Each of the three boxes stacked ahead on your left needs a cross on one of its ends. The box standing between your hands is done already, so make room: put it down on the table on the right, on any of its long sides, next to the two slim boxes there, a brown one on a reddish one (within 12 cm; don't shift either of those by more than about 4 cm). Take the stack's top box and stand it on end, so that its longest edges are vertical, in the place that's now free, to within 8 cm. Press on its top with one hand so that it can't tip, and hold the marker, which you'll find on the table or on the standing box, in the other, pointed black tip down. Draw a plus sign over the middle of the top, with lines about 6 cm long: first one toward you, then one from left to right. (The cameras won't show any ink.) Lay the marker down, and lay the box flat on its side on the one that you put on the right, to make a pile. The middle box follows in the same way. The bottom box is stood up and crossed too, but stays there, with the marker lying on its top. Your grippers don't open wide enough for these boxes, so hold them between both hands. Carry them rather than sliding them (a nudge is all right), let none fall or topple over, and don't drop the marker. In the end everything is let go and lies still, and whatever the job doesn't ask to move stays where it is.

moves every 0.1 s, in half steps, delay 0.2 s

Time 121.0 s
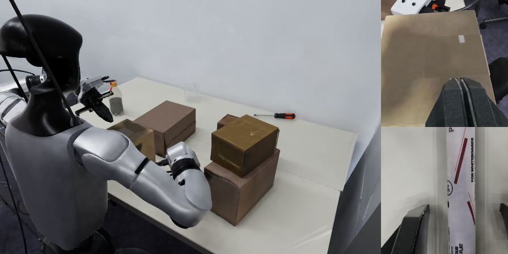C531 R492647401485592536592500539040e501598346 L444597422569546444435503424000e370579428

hold
R498498500
R498498500500500500460
R498498500502500500460
R498498500502500500474
R500498500502500500486
R502498502500500500486
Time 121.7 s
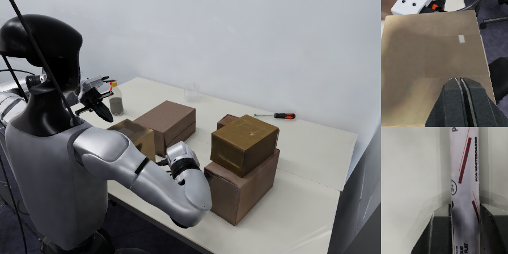C531 R491647401485592536592500539014e501598346 L444597422569546444435503424000e370579428

R502500502500500500486
R502486500 L498506498
R502474498 L496512498
R496450517511498505490 L496514498
R490436533521496510490 L496512498
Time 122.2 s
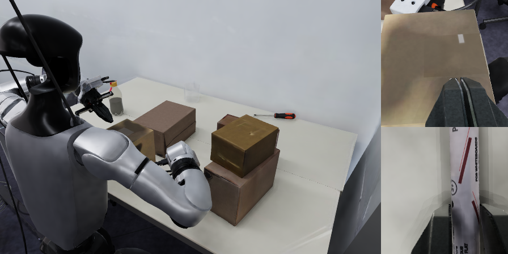C531 R491644401484592537592500539014e501597346 L443598422569545444436502423000e370579428

R488438540525494509490 L496510498
R487436544527494509490 L498510498
R487432548527492509490 L500510498
R484428550527492511490e510486517 L500510498
R481428548527490511490 L500512496
